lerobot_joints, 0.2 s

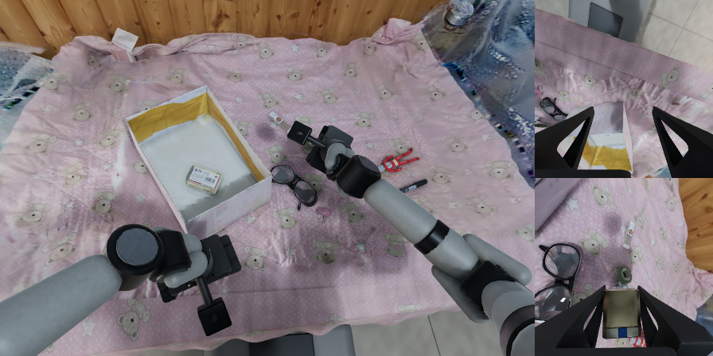R joints -23 26 -41 -104 -15 58 -23, 563 -82 101, 61 14 -78, 73 -49 49, 47. L joints -79 81 -95 -131 -35 -21 -59, 248 190 184, 0 0 -100, -35 94 0, 89. Camera 116 117 856, 43 -8 -90, -6 -100 6
{"right_j1.pos": -23.4, "right_j2.pos": 26.2, "right_j3.pos": -41.0, "right_j4.pos": -104.0, "right_j5.pos": -15.3, "right_j6.pos": 57.8, "right_j7.pos": -23.3, "right_grip.pos": 52, "left_j1.pos": -78.7, "left_j2.pos": 81.4, "left_j3.pos": -95.4, "left_j4.pos": -131.2, "left_j5.pos": -34.8, "left_j6.pos": -21.3, "left_j7.pos": -58.7, "left_grip.pos": 99}

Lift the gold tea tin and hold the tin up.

{"right_j1.pos": -27.5, "right_j2.pos": 36.2, "right_j3.pos": -49.9, "right_j4.pos": -109.1, "right_j5.pos": -20.9, "right_j6.pos": 53.6, "right_j7.pos": -24.3, "right_grip.pos": 38, "left_j1.pos": -80.5, "left_j2.pos": 78.9, "left_j3.pos": -96.6, "left_j4.pos": -130.2, "left_j5.pos": -32.8, "left_j6.pos": -20.4, "left_j7.pos": -58.9, "left_grip.pos": 72}
